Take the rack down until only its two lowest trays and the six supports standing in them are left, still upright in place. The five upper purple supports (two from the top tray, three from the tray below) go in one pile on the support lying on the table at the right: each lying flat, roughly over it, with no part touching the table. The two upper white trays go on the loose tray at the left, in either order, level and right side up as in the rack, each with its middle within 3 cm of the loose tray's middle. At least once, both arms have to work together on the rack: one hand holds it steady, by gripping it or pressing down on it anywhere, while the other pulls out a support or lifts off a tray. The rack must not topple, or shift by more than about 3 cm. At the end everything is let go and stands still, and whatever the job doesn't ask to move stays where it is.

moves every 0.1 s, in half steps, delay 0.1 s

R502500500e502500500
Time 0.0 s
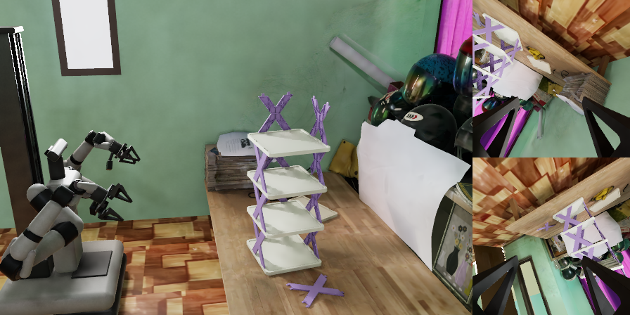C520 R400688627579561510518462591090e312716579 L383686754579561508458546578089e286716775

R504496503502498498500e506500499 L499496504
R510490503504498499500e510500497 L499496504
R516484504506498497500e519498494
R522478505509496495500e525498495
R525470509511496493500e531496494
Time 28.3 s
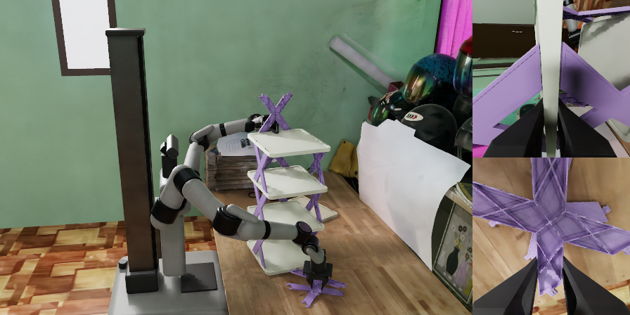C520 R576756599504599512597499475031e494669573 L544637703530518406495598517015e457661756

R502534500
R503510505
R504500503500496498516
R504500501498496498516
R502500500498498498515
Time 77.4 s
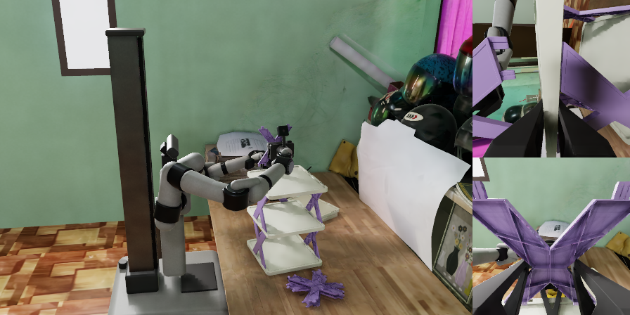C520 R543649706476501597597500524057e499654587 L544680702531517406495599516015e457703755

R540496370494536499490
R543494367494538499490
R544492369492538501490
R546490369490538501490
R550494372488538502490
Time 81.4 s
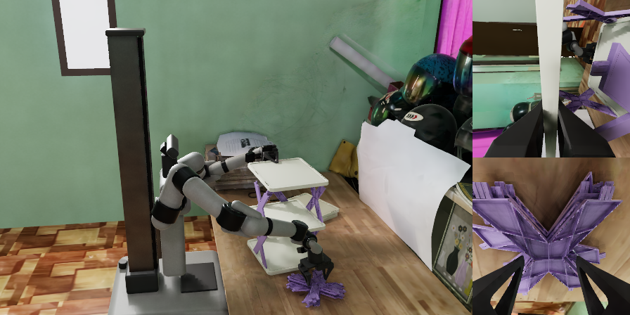C520 R578756612511599500592490538073e497668579 L545669703532508405496600507014e458702755

L500490502
L498492500
L498496500
hold
L500496502
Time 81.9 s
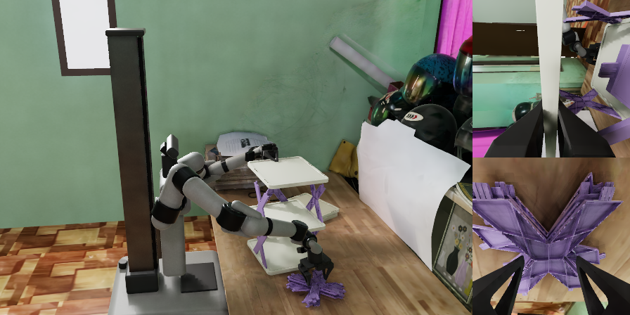C520 R578756612511599500592490538073e497668579 L545668702531506405497600506014e457702755

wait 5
R500472500 L506498517500488500490
R500444500 L512498534500474500490
R501420496 L519504557502458502490
R499410490 L523512566501450504490
R484414484 L524514574501444504490
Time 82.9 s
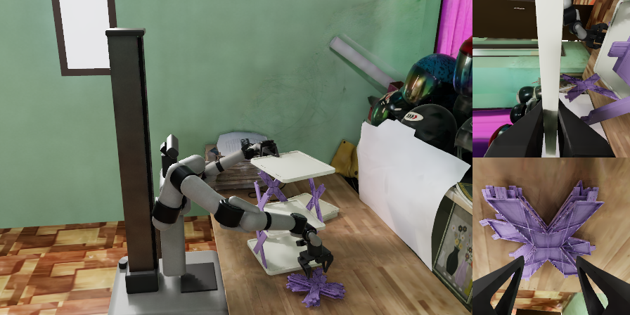C520 R578746613511599500591490540073e495663577 L548665711552505415497600504014e451706756

R473418478 L524514574501444506490
R460428468 L524510578501442504490
R452436463 L526508578501442504490
R449438463 L524504578500442502490
R451436463 L524504578500442502490
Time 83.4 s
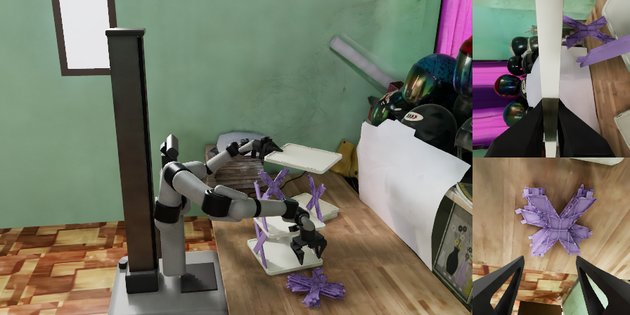C520 R569729608511599500591490541073e485651571 L554666732588509453491600503014e440714754

R458442466 L522500578500444502490
R462450471 L520498579502444502490
R476472483 L520496579502442500490
R491488493 L522500576502442502490
R498496500 L525526570503446508490
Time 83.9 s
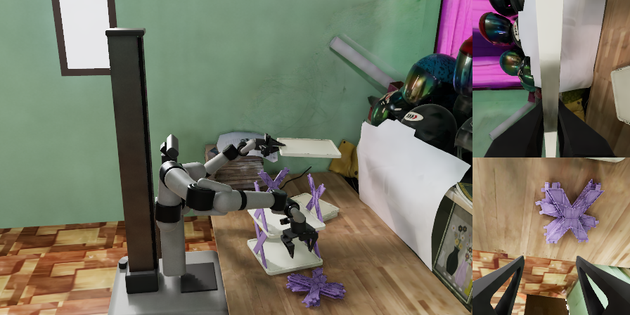C520 R560719602512599499591489539073e474644566 L560667754599510505490599496014e439716753

R498498500 L525534570504446513490
L524576550499462520490
L521598535497476526490
L517618526492486527490e503484506
L514622514490494527490
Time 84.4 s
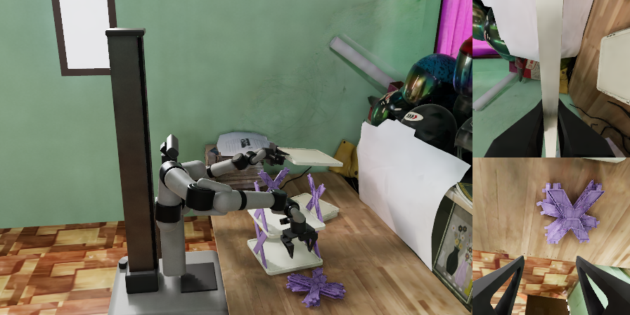C520 R560719602511599499592490539073e474644566 L566687766589526538477597488014e442709757

L511616508491498525490
L511610512493498523490
L509586507494500517490
L507560507496500512490
L506520503
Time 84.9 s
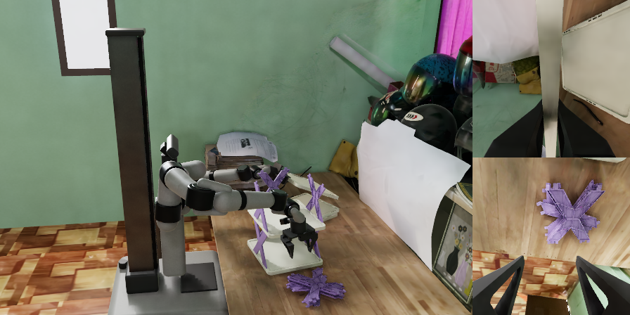C520 R560719602511599499592490539073e474644566 L568715768581547536458588480014e443710757

L506502501
L504494501
L504494501
L504496501
L504496501
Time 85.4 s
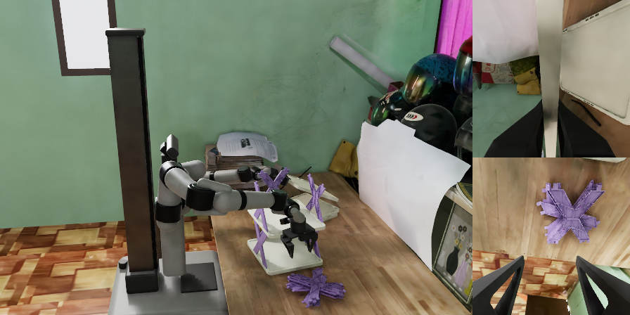C520 R560719602511599499592490539073e474644566 L568716768580548536457588479014e443710756

L502496500
hold
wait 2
L498526498
L497554494
L495572493499500504490
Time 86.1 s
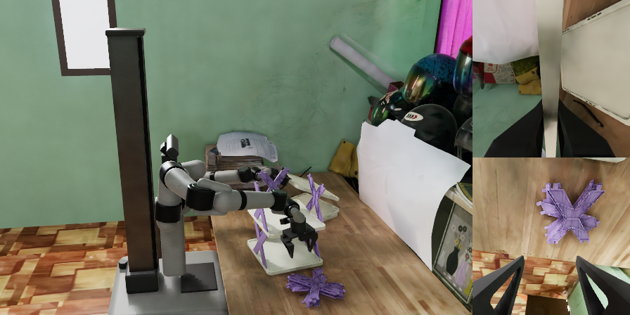C520 R560719602511599499592490539073e474644566 L569718768581546536458589481014e443711756

L493578495
L496556499
L498542498
L496532499495500509514
L492532497489500523513
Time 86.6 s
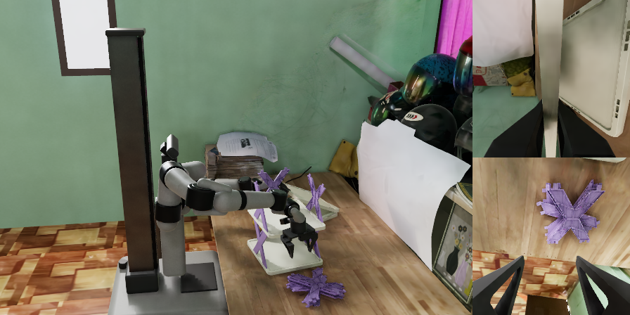C520 R560719602511599499592490539073e474644566 L568731768580548536456588480014e442715754

L488542496485500534526
L490538497485500534516
L488540500485498536522
L486544498483498536516
L484544496483500536517
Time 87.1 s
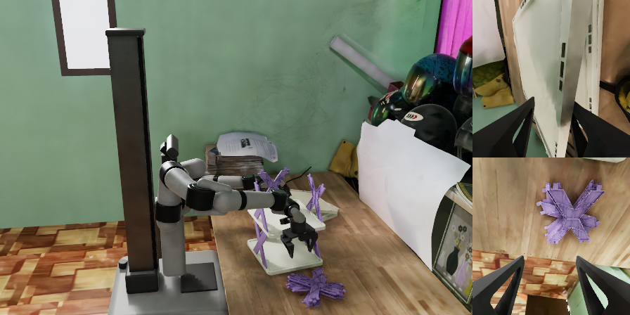C520 R560719602511599499592490539073e474644566 L566742766563572528434569471049e447710755

L484542498483500536510
L485536494486500530505
L487528494489498525500
L489518488490500517500
L489508490492500513500
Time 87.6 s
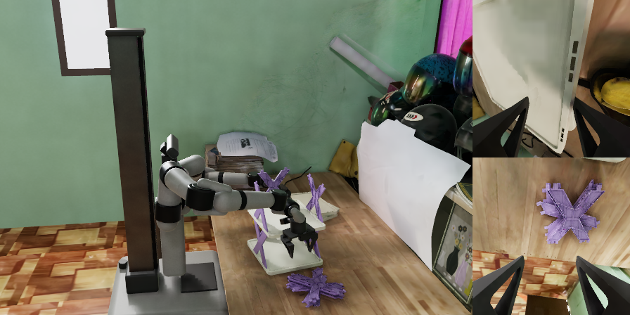C520 R560719602511599499592490539073e474644566 L563751766542589520419546464061e452705756

L481474489495500507500
L472448486
L460426484
L453420492e465466523
L442422480e460460525
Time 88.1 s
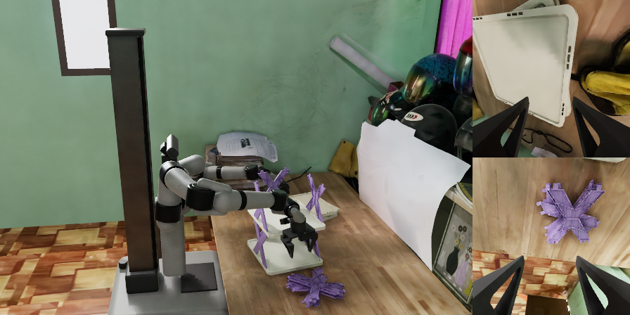C520 R560719602511599499592490539073e474644566 L558739762540590517418543463061e450700759

L433424473
L442436478
L454452484
L469490488499500508500e485470508
L483510494499500506500e491480505
